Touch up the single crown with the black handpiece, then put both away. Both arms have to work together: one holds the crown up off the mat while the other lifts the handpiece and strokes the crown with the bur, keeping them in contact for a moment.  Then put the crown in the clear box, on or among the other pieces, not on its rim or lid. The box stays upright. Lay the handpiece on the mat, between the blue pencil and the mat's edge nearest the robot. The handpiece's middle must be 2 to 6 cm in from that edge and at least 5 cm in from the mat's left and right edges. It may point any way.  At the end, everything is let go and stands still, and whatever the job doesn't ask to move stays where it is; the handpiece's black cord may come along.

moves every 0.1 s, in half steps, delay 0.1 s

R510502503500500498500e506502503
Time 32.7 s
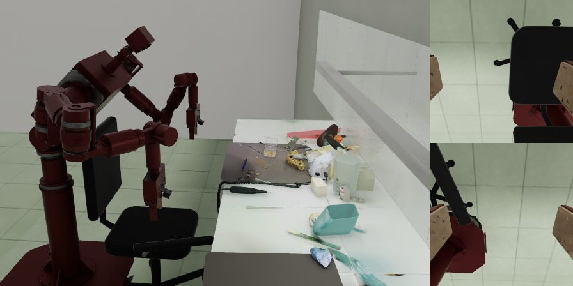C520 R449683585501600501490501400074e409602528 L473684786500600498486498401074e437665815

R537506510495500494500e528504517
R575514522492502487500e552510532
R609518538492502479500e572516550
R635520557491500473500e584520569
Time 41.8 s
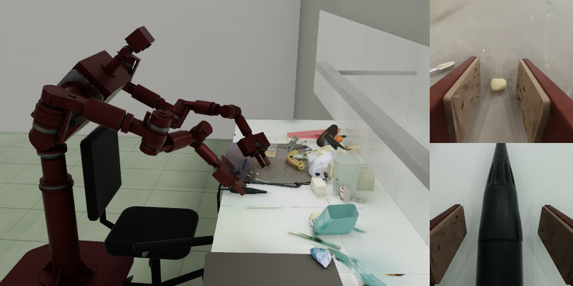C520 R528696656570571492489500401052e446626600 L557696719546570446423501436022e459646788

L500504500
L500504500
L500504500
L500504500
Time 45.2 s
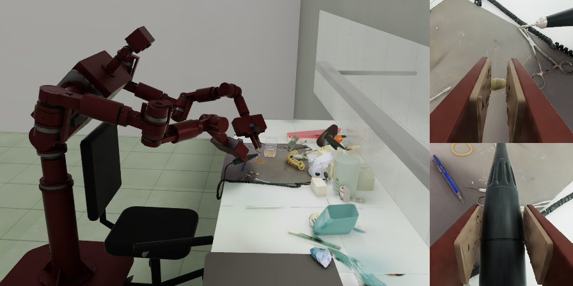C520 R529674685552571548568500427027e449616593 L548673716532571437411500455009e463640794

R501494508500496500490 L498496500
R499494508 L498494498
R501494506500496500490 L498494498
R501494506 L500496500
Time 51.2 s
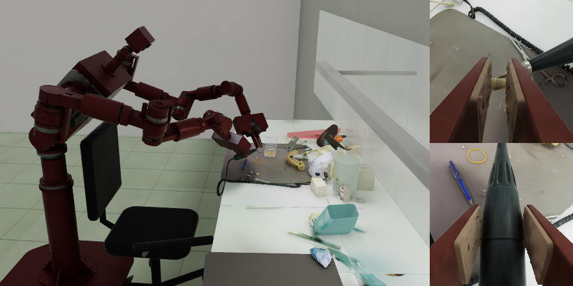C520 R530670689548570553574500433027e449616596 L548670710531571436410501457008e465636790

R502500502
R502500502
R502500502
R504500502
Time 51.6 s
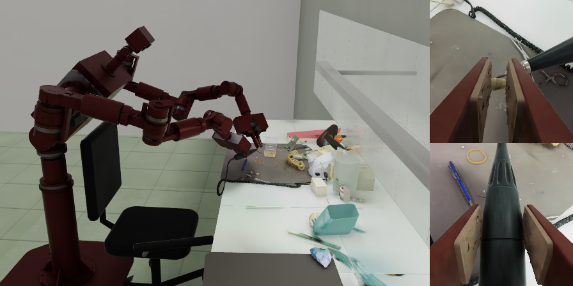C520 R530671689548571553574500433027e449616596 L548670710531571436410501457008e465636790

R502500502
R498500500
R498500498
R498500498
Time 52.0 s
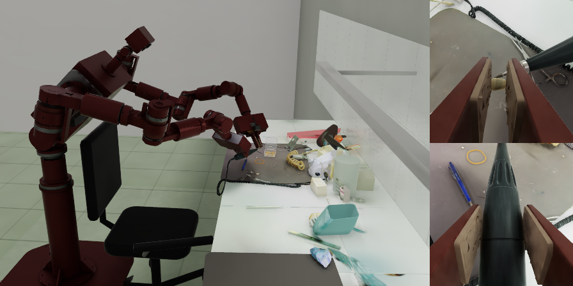C520 R530671689548570553574500433027e449616597 L548670710531571436410501457008e465636790

R498500498
R498500498
R498500498
R498500498
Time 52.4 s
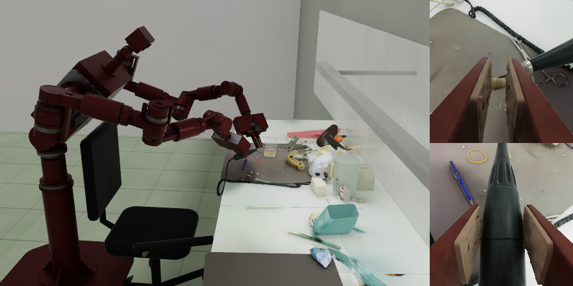C520 R529671689548570553574500433027e449616596 L548670710531571436410501457008e465636790

hold
hold
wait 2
L497502510
L493502523
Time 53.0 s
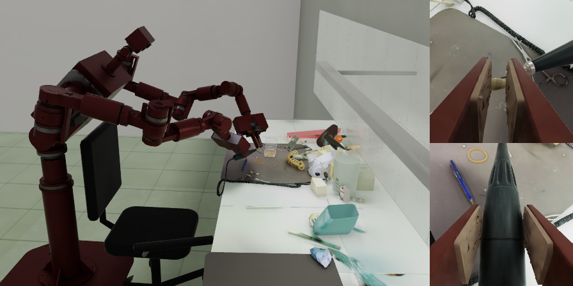C520 R529671689547570553574500433027e449616596 L548670711531570436410501457008e464637791

L493502529
L495504525
R498502502 L499506522500492500492
R496504504 L503508526500484500492
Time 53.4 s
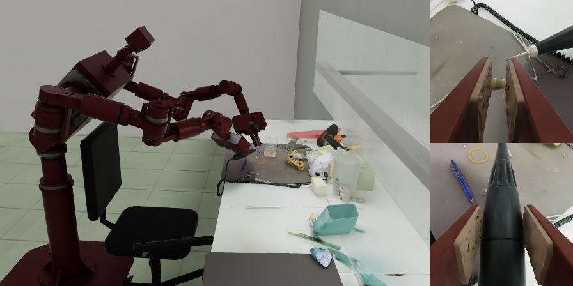C520 R529671689547570553575500434027e449616596 L547670715532570436410501456008e463639794

R495506507 L505510530500482500492
R496506504 L505510528500484500492
R495506507 L509512525502482500492
R493508509 L513510525502478500492
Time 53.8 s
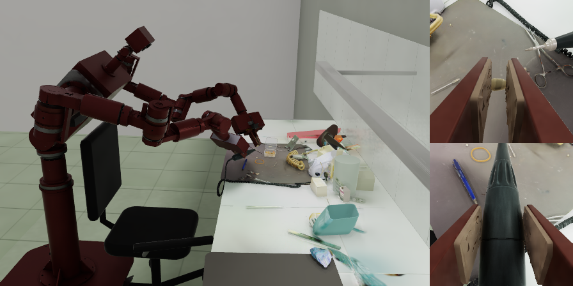C520 R528672691547570553575500434027e449616596 L548672721541570441418500443008e460643798

R491510511500498500490 L513510525500478500492
R491512511500496500490 L511512527500476500492
R489512513500494500490 L511514527500474500492
R491510511 L510512521502478500492
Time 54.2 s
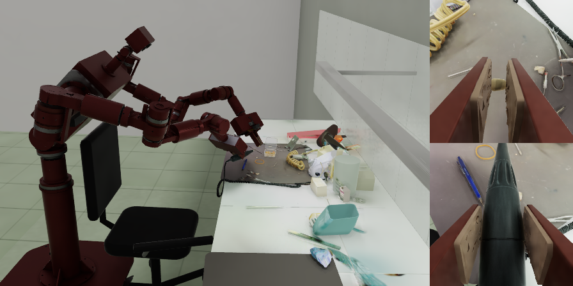C520 R526674693546570554576500436027e449618597 L551674726550570449429500429008e458647800

R491512511500494500490 L510510521502476500492
R489514513500490500490 L513510525500472500492
R491510511500494502490 L508510519500480500492
R491510511500494502490 L508510519500478500492
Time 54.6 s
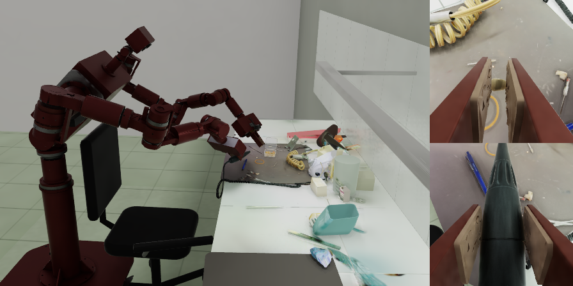C520 R524676696543571556579500439027e448620598 L553675730558570458442500419008e456649799

R488514516500490500490 L511510523500472500492
R489510513500494500490 L508508517502480500492
R491510511500494500490 L508508519502480500492
R489514513500490500490 L511510525500472500492
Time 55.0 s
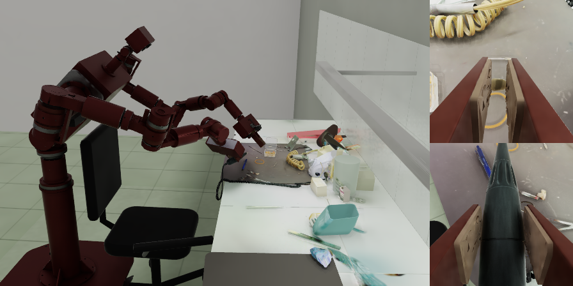C520 R522679698540571558583500444027e448622600 L555677734564570469456500410008e455651797

R491510511500492502490 L508508517502480500492
R491510511500492502490 L508508517502480500492
R490514515500490500490 L513510523500472500492
R491510511500494500490 L508508517500478500492
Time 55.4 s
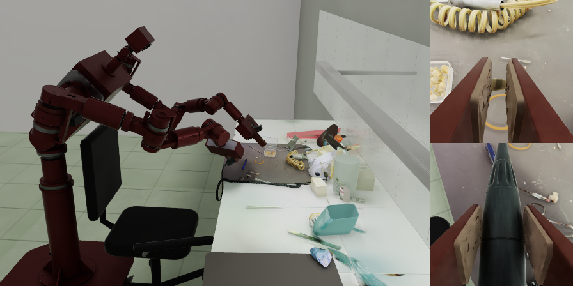C520 R520681701536571561586499450027e447624603 L557679738569570481473500404008e454652794

R489512511500494500490 L508508517500480500492
R489516511500490500490 L511510523500474500492
R491512511500492502490 L508508519502478500492
R493512509500494502490 L508508519502480500492
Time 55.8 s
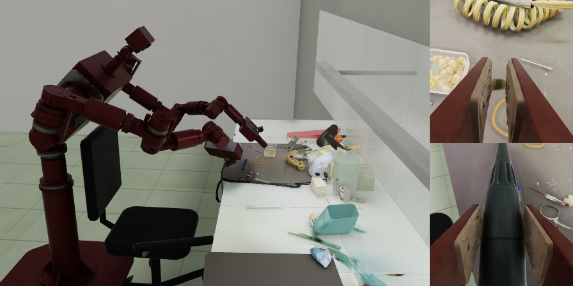C520 R518684703531571563590500455027e446626605 L559682743571570494492500400008e454652789

R491516511500494500490 L513508523500476500492
R493514509502494500490 L510506521500478500492
R493514509500494500490 L510506521500478500492
R493516509500496502490 L511510523500478500492
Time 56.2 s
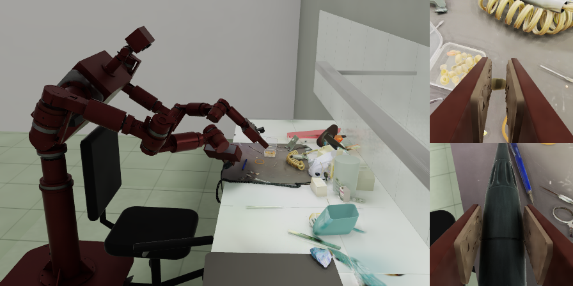C520 R516687705529571564592500460027e445628607 L561683748570571506509499400008e455651785

R493514509500496500490 L510508521502480500492
R496510504 L506506513502486500492
R498508502500498500490 L505504511500490500492
R498508502 L508508515500488500492
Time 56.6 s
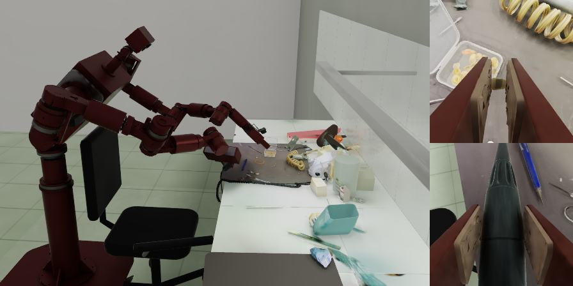C520 R515689706527571565593499462027e445629609 L563685751569571514520500402008e456649782

R498506502 L508508515500488500492
R498506502 L506506513500490500492
R498506502 L506506513500492500492
R498506502 L505506511500492500492
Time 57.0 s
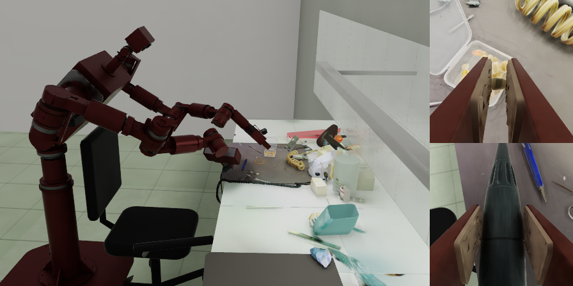C520 R515691707527571565593499462027e445630610 L564687754568571519527500404008e457648780

R498506502500498500490 L505504509500492500492
R498504502 L505504507
R500504500 L505504507
L503506508e506494513
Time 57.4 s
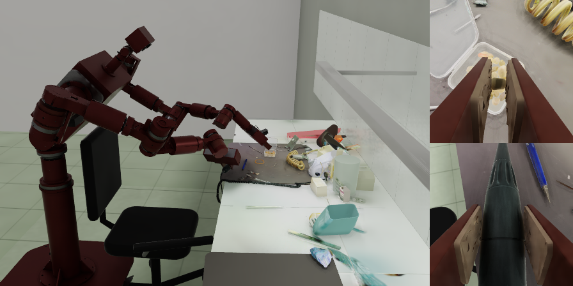C520 R515692707526571565593499463027e444630610 L565688755567571522531500405008e457647779

R500502500 L503504506e506494513
R500502500 L503504508
R498502502 L503504506
R500502502 L502504504
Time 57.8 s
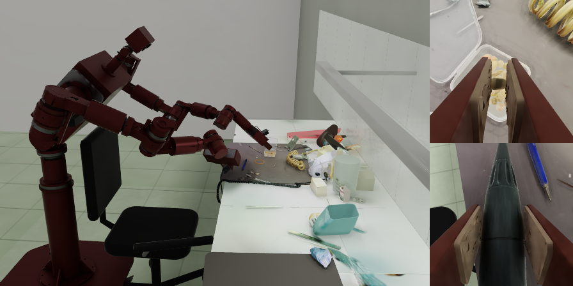C520 R515692707526571565593499463027e444631611 L566688757567570522531500405008e458646781

R500502500 L502502504
L500504504
R500502500 L500504504
L502502504
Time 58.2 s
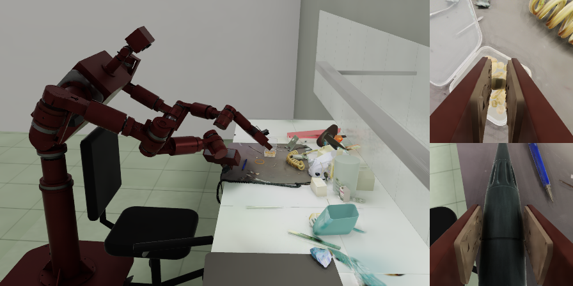C520 R515692707526571565593499463027e444631611 L566689757568570522531500405008e458646781

R500502500 L502502504
L503504506
R500502500 L503504506
R500502500 L500502504
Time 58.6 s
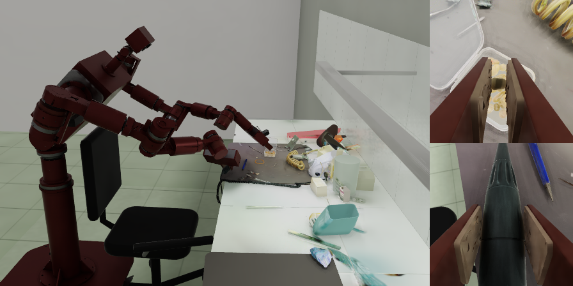C520 R515693707526571565593500463027e444631611 L567689758568570522531500405008e458646781

R498502502 L500502504
R498502502 L502502504
R500502500 L500502504
hold
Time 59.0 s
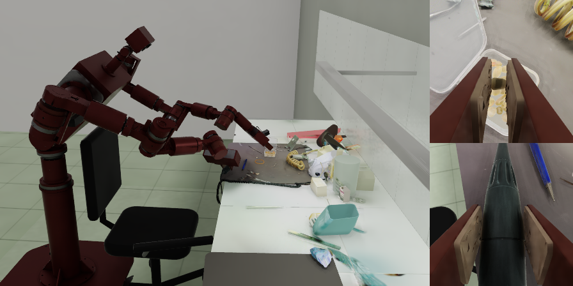C520 R515693707526571565593499463027e444631611 L567690759568570522531500405008e458646781

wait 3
R500502500 L500502500
L500504500
R500502500 L500506500
R500504500 L500506500
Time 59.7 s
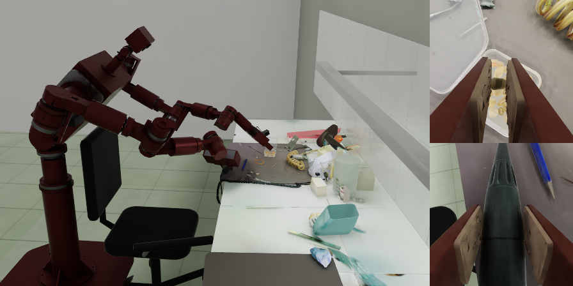C520 R515693707526571565593499463027e444631611 L567690759568570522531500405008e458646781

hold
L500504500
R500502500 L502504500
R500504500 L500504500
